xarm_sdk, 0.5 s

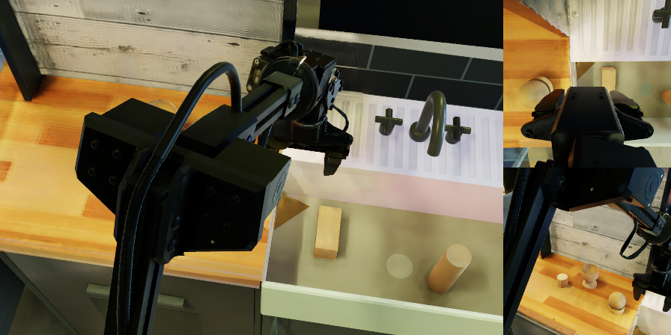R 370 -87 157, 4 0 -100, 3 -100 0, 55. Camera 3 -103 764, 49 10 -87, 20 -98 0
arm.set_servo_cartesian([370.4, -87.2, 157.4, 179.8, -2.5, 1.7])
arm.set_gripper_position(839)

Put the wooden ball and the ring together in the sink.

arm.set_servo_cartesian([363.6, -24.8, 187.1, 180.0, -2.4, 1.6])
arm.set_gripper_position(850)
